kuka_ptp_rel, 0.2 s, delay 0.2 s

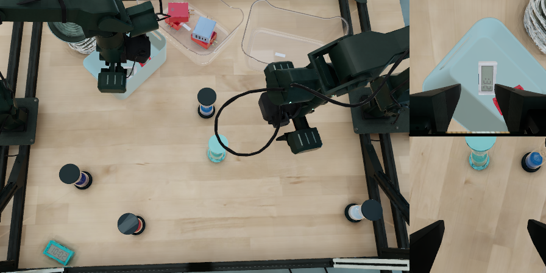R joints 15 79 65 -57 0 0, -69 -170 172, -7 33 -94, 97 23 1, 79. L joints 22 102 71 -64 -2 22, 112 193 81, 1 10 -99, 100 -2 1, 45. Camera -308 -4 909, 27 -2 -96, -4 -100 1

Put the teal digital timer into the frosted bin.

R: GRIP(79.3)
L: PTP_REL {A1 -0.89, A2 -1.43, A3 0.92, A4 -2.25, A5 0.08, A6 -0.87}
L: GRIP(45.7)
